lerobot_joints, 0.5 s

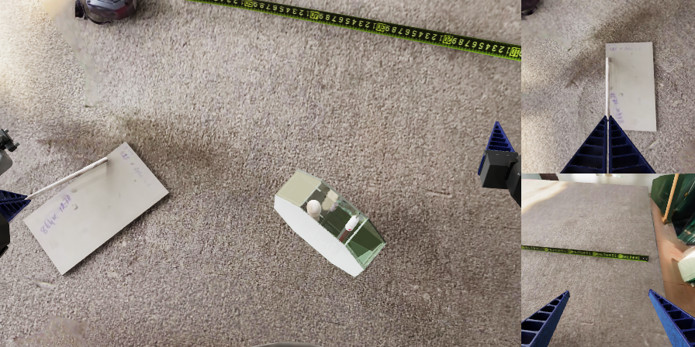R joints -10 -8 -6 -138 -14 86 -93, 440 -215 207, 81 13 -58, 17 -99 1, 103. L joints -66 110 -119 -126 -43 8 -23, 251 356 80, 47 -29 -84, -57 -82 -3, 4. Camera 143 27 860, 26 7 -96, 24 -97 0
{"right_j1.pos": -10.4, "right_j2.pos": -7.7, "right_j3.pos": -5.9, "right_j4.pos": -138.3, "right_j5.pos": -14.5, "right_j6.pos": 86.3, "right_j7.pos": -92.9, "right_grip.pos": 100, "left_j1.pos": -65.9, "left_j2.pos": 110.0, "left_j3.pos": -119.2, "left_j4.pos": -126.1, "left_j5.pos": -42.6, "left_j6.pos": 7.6, "left_j7.pos": -22.7, "left_grip.pos": 4}

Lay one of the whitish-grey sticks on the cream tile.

{"right_j1.pos": -10.4, "right_j2.pos": -7.7, "right_j3.pos": -5.9, "right_j4.pos": -138.3, "right_j5.pos": -14.5, "right_j6.pos": 86.3, "right_j7.pos": -92.9, "right_grip.pos": 100, "left_j1.pos": -46.4, "left_j2.pos": 100.7, "left_j3.pos": -110.4, "left_j4.pos": -115.2, "left_j5.pos": -91.8, "left_j6.pos": 19.5, "left_j7.pos": -68.2, "left_grip.pos": 0}
